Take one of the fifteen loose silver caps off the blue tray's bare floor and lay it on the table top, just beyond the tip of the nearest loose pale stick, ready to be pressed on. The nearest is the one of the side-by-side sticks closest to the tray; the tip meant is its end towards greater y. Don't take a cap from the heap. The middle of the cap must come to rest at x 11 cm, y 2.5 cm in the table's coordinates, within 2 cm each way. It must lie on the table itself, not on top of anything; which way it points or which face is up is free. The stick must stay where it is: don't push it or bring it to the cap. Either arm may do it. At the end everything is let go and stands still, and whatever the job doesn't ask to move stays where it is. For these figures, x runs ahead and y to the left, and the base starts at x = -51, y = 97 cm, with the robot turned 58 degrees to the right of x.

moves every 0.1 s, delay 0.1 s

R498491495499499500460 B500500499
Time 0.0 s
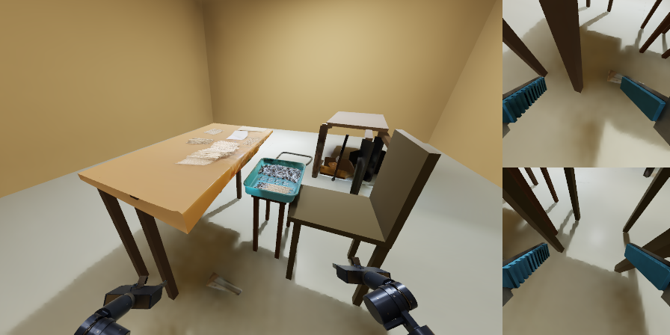C526 R609684375501568573600504496091e613640249 L398692362500566575600500499092e392642234 E500526

R496481491498499499460 L498498501
R494471484497498499460 L498498501
R492463478496497499460e528493502
R492459475495497498469e534490508
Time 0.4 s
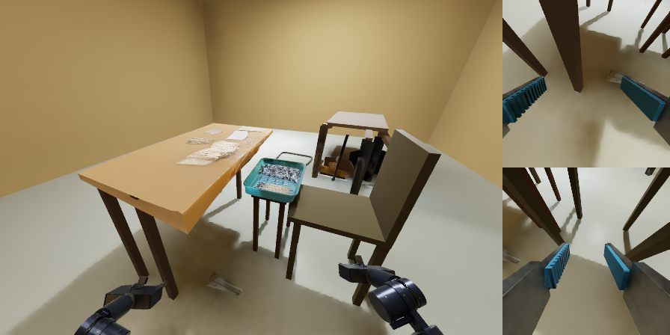C526 R606674369499571570600504497033e615639249 L398692362500566575600500499092e392642234 E500526

R494458474495497497487
R492456474495497498500
R491456474495497499500e518487523
R491456474495497499500e519484528
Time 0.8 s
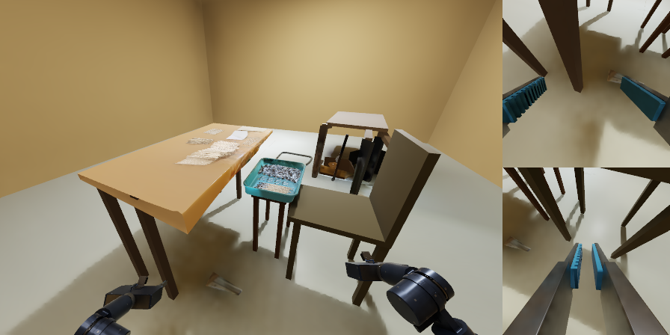C526 R603657357498577564600502501012e624636254 L398692362500566575600500499092e392642234 E500526

R493457474495497498500
R490456474495496498500
R489455474494496498500
R489456474493495498500e493472549
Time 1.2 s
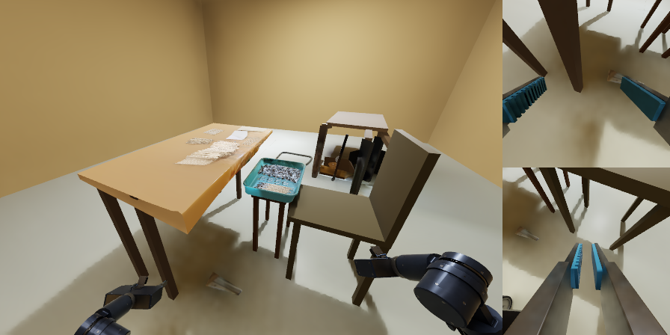C526 R599636343497583555600500506011e626627271 L398692362500566575600500499092e392642234 E500526

R489454475493494498500e492465552
R489455473493494497500
R489455473493495498500
R491455474493495497500e540421538
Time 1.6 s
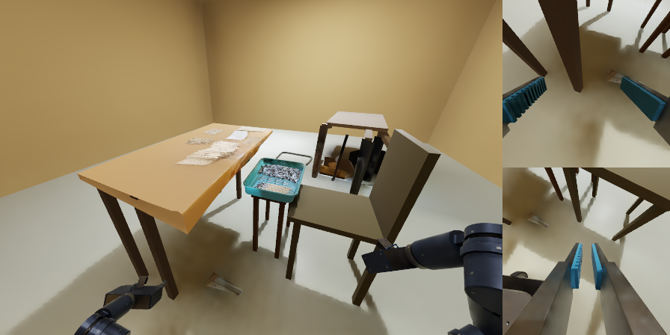C526 R592618331493590544599501514011e628609290 L398692362500566575600500499092e392642234 E500526

R491455473493493497500e523424531
R491460474496492501500
R495474485497497498500
R494477485497496501500 L500498500
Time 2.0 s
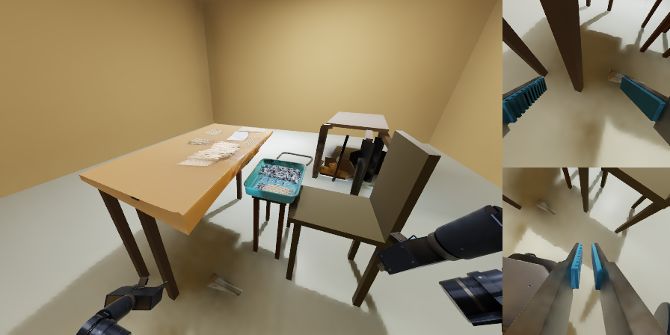C526 R587609321492593536598501520011e633591300 L396697363501566575600501499092e390644235 E500526

R495479489497497499500
R498486497498500495500 L500503500
R495480488497497500500 L500506500
R496480488497498499500 L500508499
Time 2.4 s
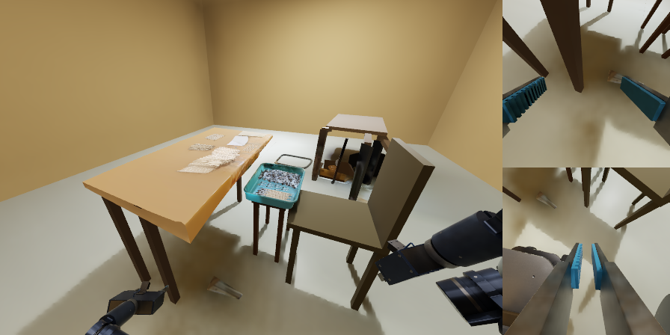C526 R585610317491595531597501525011e632590301 L396703361500566575600501500092e393644233 E500526

R499488496499500496500 L501508499
R495482489497497501500 L501508499
R495479489497498499500 L501510499
R494476486496496501500 L501508499
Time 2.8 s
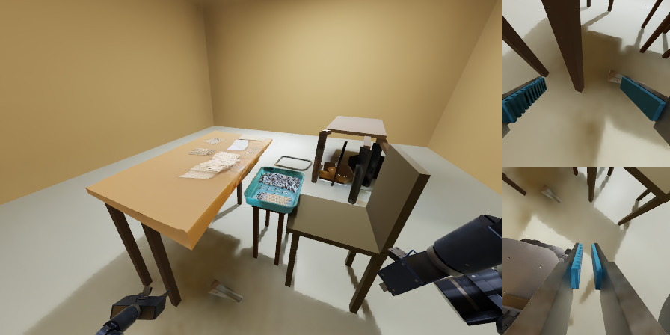C527 R581611310491596526596502526011e629589299 L394710360500566575600501499092e393642234 E500526

R495479488497498499500 L502508498
R499487496500501495500 L502507499
R495480489497497500500 L503508499
R495479488497497498500 L503510498
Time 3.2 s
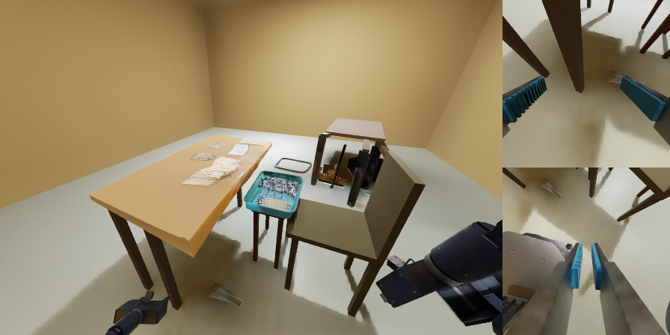C526 R582614307492597522596501529011e630591301 L396721361499566575600501500092e399644238 E500526

R495478487496497499500 L503510497
R496479490498498497500 L504508499
R495478488497497499500 L506508498
R496480491498498498500 L508508498
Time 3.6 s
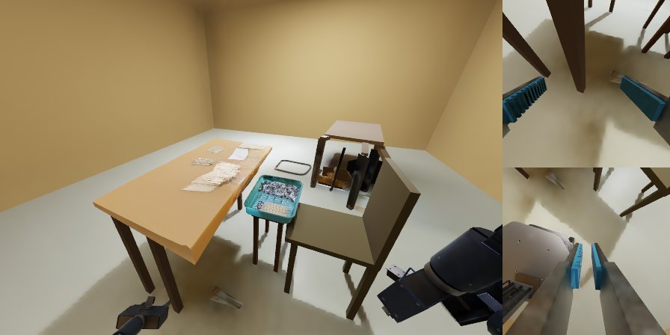C526 R576619303493598516594502533011e623595304 L390734362498566575600502501092e400646245 E500526

R497483493499499497500 L510510497
R496483492498498498500 L513509498
R497490495 L515508498
R500496500 L517506499500501497500
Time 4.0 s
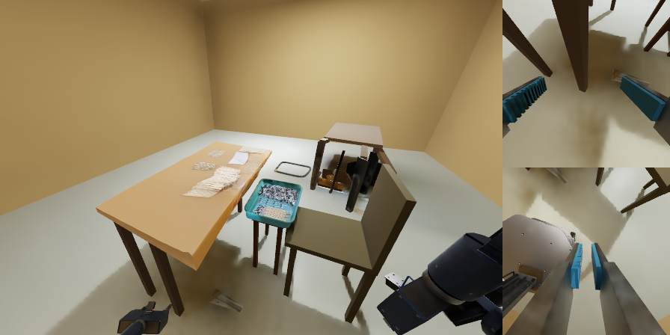C525 R582616300495599513594501533011e628590305 L397737366499566575600503499092e412639257 E500526

L514511497
L509508498
L505508495
L503509493
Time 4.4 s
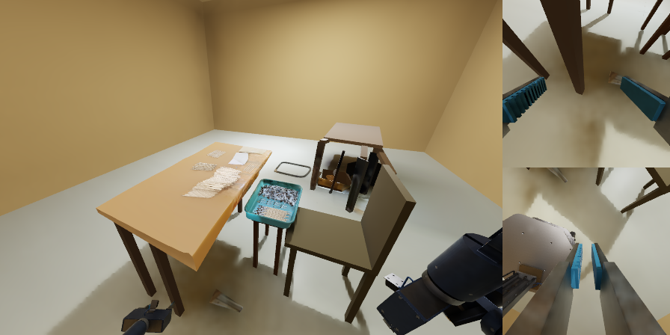C525 R582617299495599512594501533011e627590305 L400739367501566575600501498092e413638260 E500526

L502506496
L502503498
L501502498
hold
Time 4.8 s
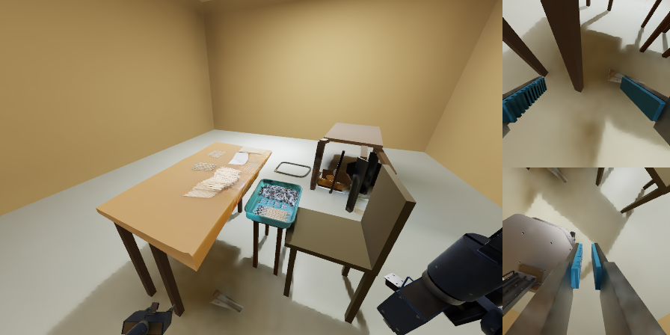C525 R582617299495599512594500533011e627590305 L401740366501567575600501498092e413638261 E500526

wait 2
B505499505
B509497511
B514496516
B518495518
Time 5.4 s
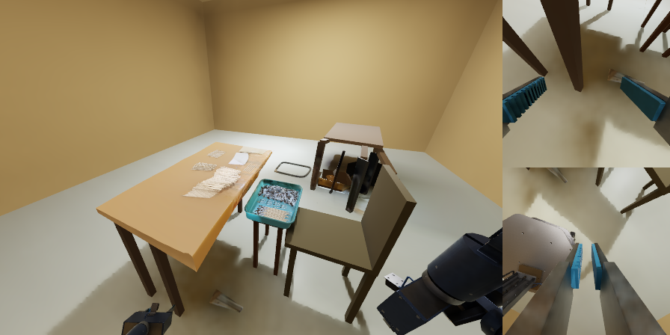C525 R581617301495599513594500534011e627590307 L400740366501567574600500498092e413638261 E500526

B519494520
B520494521
B520494522
B520494522
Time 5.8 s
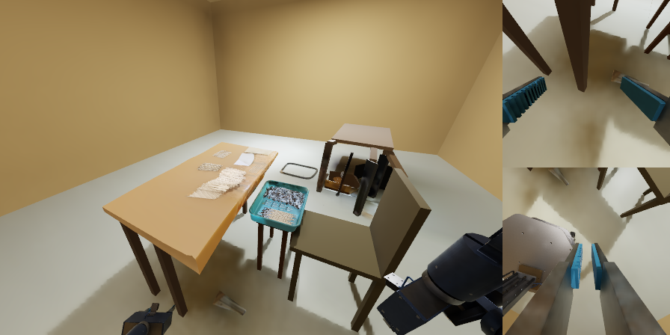C526 R577617299495599512594500535011e622590305 L395740362500567574600500499092e409638258 E500526

B520494522
B520494522
B520494521
B520494521
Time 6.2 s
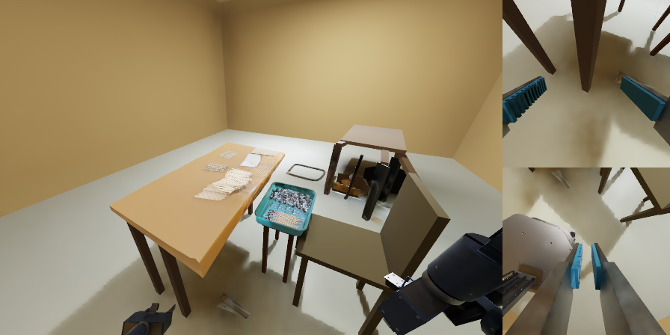C526 R578617301495599512593500536011e623591307 L395741361499567574600501501092e410639257 E500526

B520494521
B520494521
B519493522
B519493522
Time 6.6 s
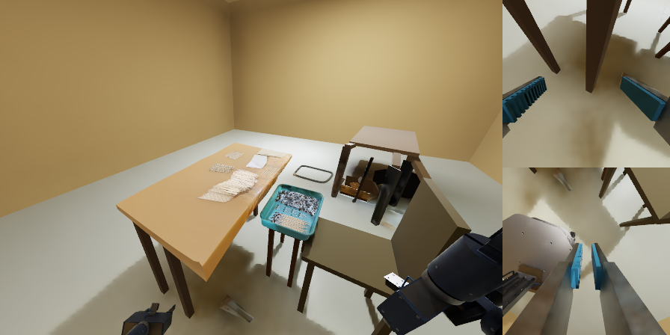C526 R578615298495599512594500535011e624588304 L396738360500567574600500500092e411636255 E500526

B519493522
B520494521
B520494521
B520494521
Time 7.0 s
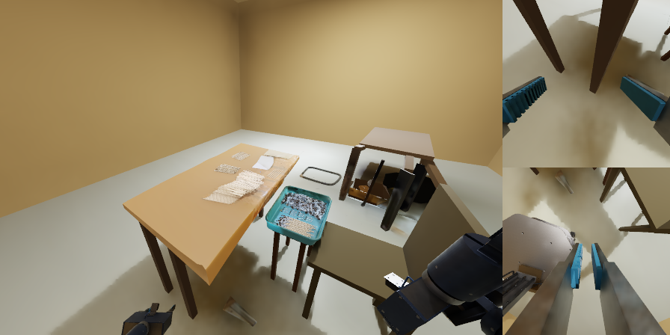C526 R581618296495599512594500535011e627592302 L399742359500567574600500499092e413640255 E500526

B520494522
B520494522
B520494522
B520494521
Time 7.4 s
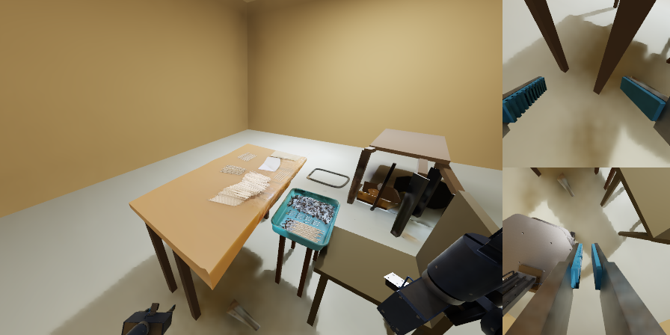C526 R573615302495599512594500535011e618588308 L390739364500567574600500500092e405636260 E500526

B520493521
B519493521
B519493521
B519494522
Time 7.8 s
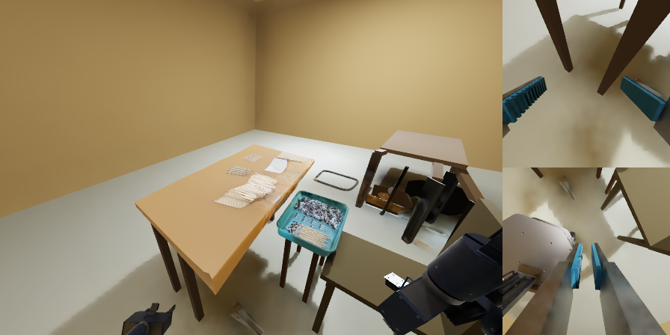C526 R572618300495599512594500535011e617592306 L390742363500567574600500499092e404640258 E500526

B519494522
B520494522
B520494521
B520494521
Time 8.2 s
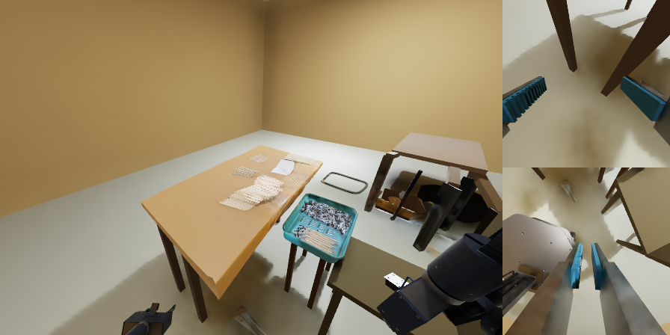C526 R578619300495599512593500536011e624593307 L396743361499567574600500500092e411641257 E500526

B520494521
B520494521
B519494522
B519494522
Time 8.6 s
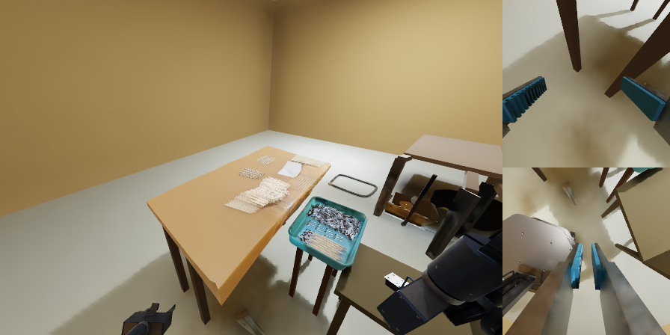C526 R578616302495599512593500536011e623589309 L395740363499567574600500501092e411637259 E500526

B519494522
B520494522
B520494521
B520494521
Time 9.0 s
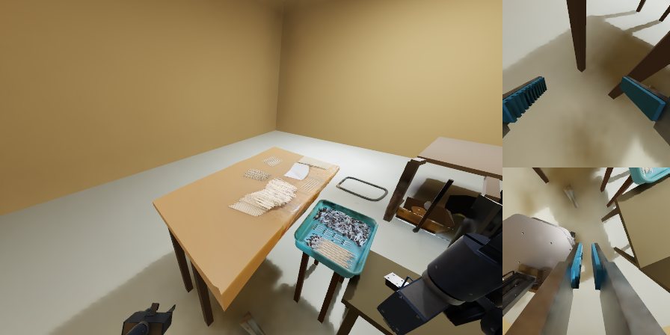C526 R578619299495599512594500535011e623593305 L395743361500567574600500500092e410641257 E500526

B520495521
B520495521
B520495522
B520495522
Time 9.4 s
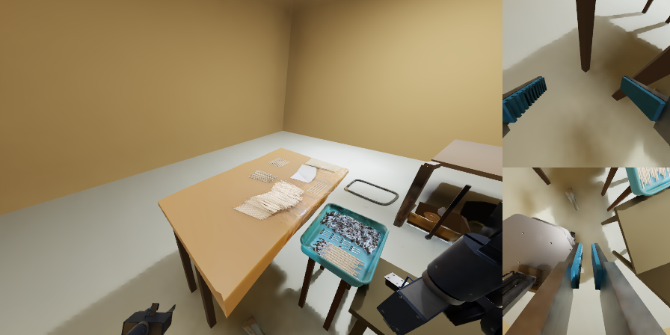C526 R577617299495599513594500534011e623591305 L396741363501567574600501499092e409639258 E500526

B518493520
B517490518
B515488516
B514486515
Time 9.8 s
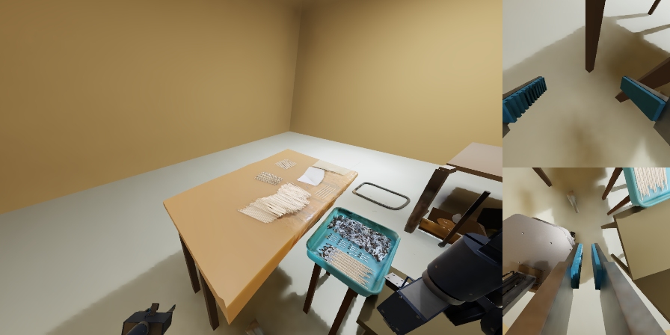C526 R577616297495599512594500535011e622589303 L394739359500567574600500500092e409637255 E500526

B513484514
B512483514
B512483514
B512483514
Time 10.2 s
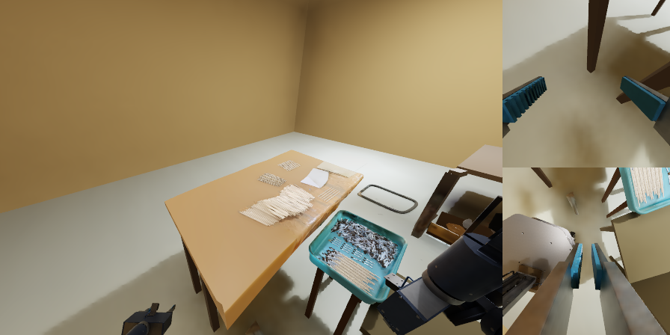C527 R581619299495599513594500534011e627593304 L399743363501567574600500498092e413641259 E500526

B512484514
B512484514
B512484514
B512483515
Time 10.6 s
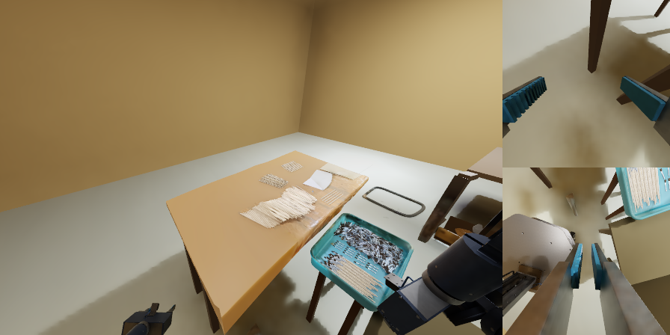C527 R578619299495599512593500535011e624592306 L396743361500567574600500500092e411640256 E500526

B512483515
B512483515
B513483514
B512483514
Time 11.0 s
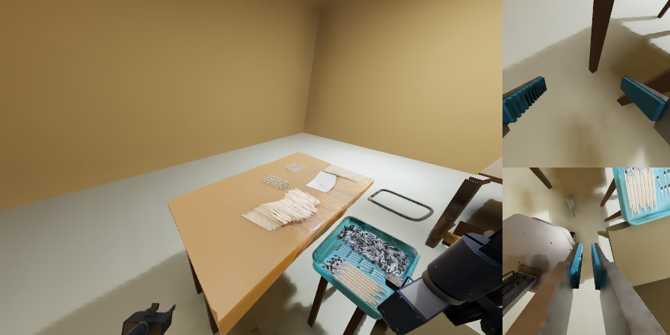C526 R576618298495599512594500535011e621592304 L393742360500567574600500500092e408640256 E500526

B512483514
B512483514
B512483514
B512483514
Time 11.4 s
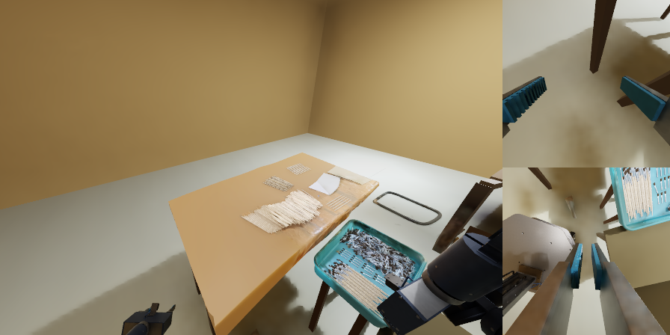C527 R578619298495599512594500535011e624593305 L396743361500567574600501499092e411641256 E500526

B512484514
B512484514
B512484514
B512483514
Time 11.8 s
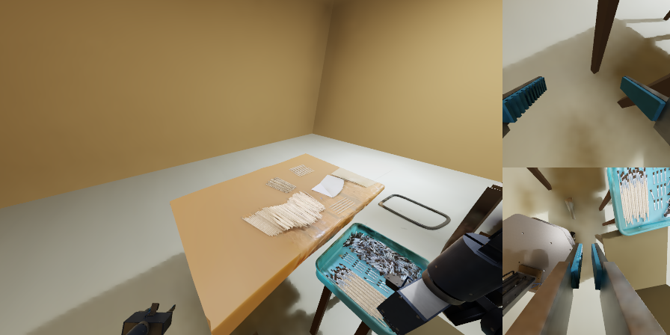C526 R576619298495599512594500535011e622592304 L394743362500567574600500499092e408640257 E500526

B512483514
B512483514
B512483514
B512483514
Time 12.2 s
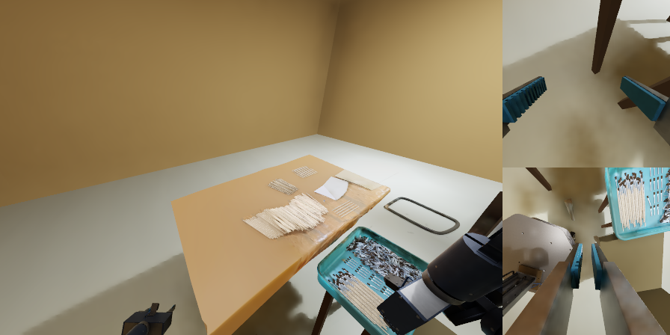C526 R578616299495599512594500535011e624589306 L396740362500567574600500499092e410637258 E500526

B512483514
B512483514
B512483514
B512484514
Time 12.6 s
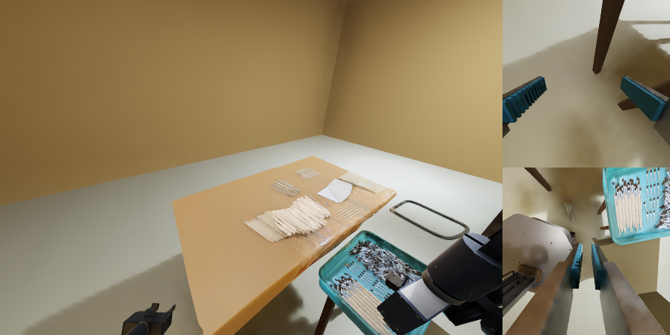C526 R577617295495599512594500535011e623590301 L395741359500567574600500499092e409638254 E500526

B512484514
B512484515
B512483515
B512483514
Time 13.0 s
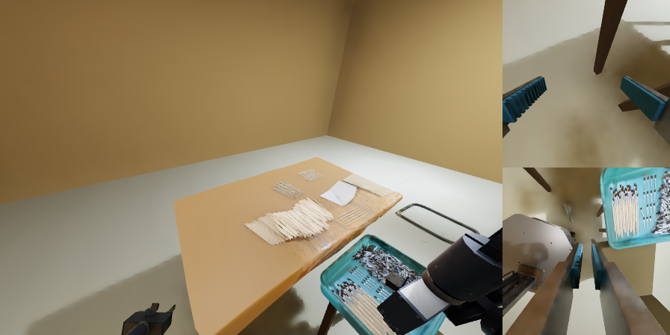C527 R578620294495599512594500535011e623594301 L395744357500567574600501500092e410642252 E500526

B512483514
B512483514
B512483514
B512483514
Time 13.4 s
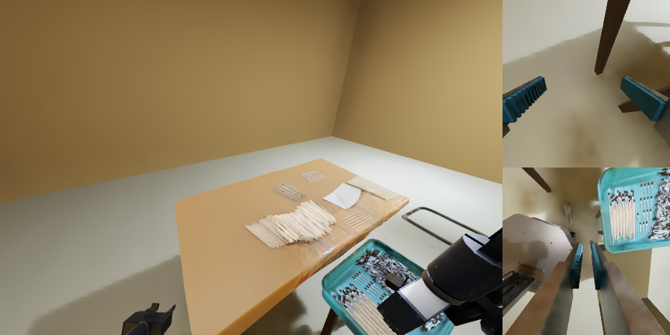C526 R577616297495599513594500534011e623590302 L396740362501567574600501498092e409638257 E500526

B512483514
B512483514
B512483514
B512483514
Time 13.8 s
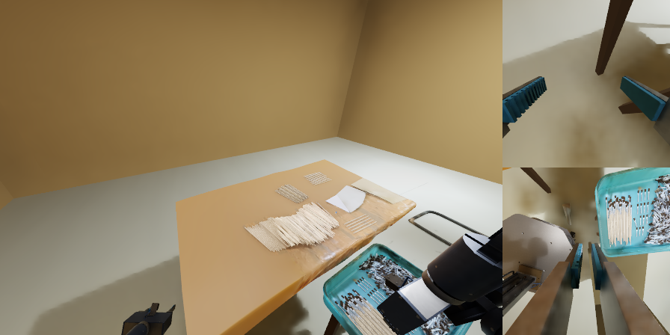C527 R576624297495599512594500535011e622597303 L394747359500567574600501500092e408645254 E500526

B512483514
B512483514
B512483514
B512483514
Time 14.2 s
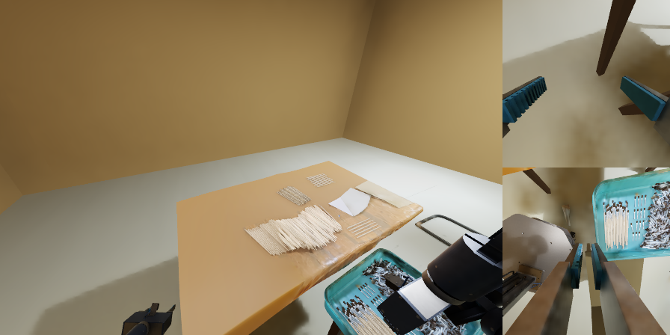C526 R577622301495599512594500535011e623595307 L395745363500567574600501500092e410643259 E500526

B512484514
B512484515
B512484514
B512483514
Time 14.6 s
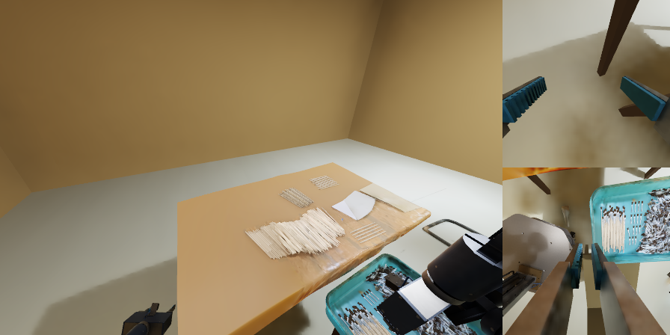C525 R578616299495599512594500535011e623590305 L396740363500567574600500499092e410638258 E500526

B512483514
B512483514
B508487511
B505491507
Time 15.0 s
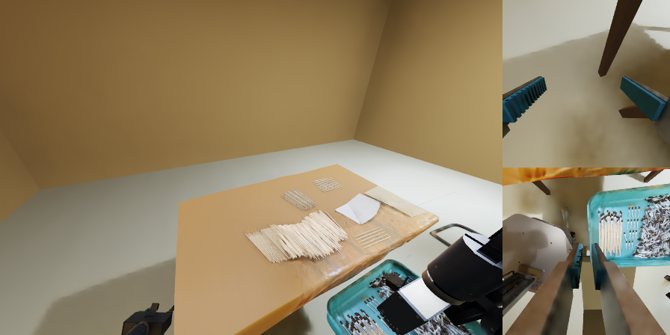C526 R579619300495599512593500536011e624592306 L396743361499567574600501500092e411640256 E500526

B503495504
hold
hold
hold
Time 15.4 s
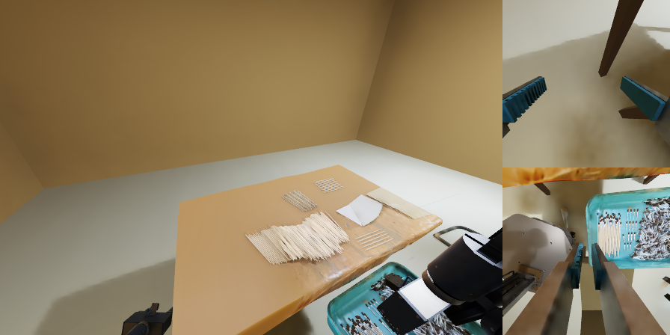C526 R578619299495599512593500536011e625592306 L396743361499567574600501500092e411640256 E500526

hold
R499501499e502500499
R499505499498500500500e506501497
R498509499495500501500e513502494
R498514500494500501500e519502491
R498519501494499501500e523502488
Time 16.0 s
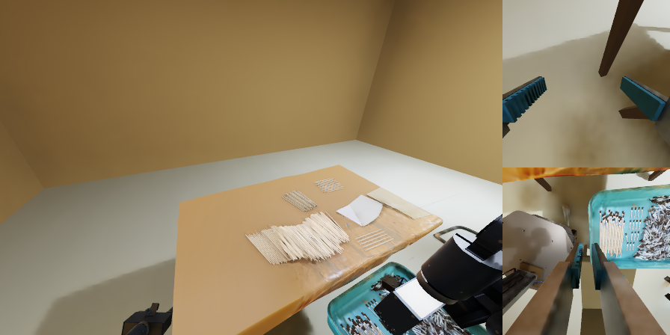C526 R577622299494599508593502537011e628593304 L396743361500567574600501500092e411640256 E500526

R499525504493499502500e528502485
R501530508493500502500e531502481
R505534511494500502500e532501479
R510539515496500503500e533501475
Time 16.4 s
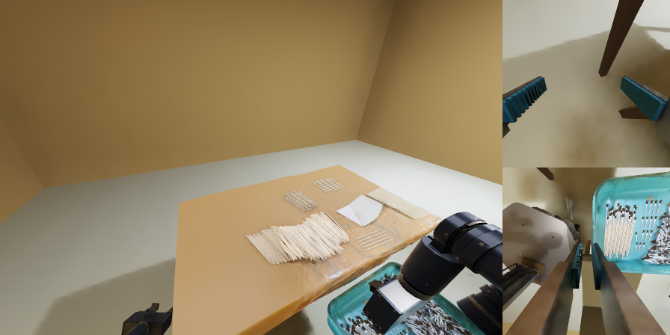C526 R577633301491600498592509539011e640594297 L396743361500567574600501500092e411640256 E500526

R518544518498500502500e534500473
R525549519499499501500e532498471
R532551517500498500500e530496471
R542552515501497498500e529495469
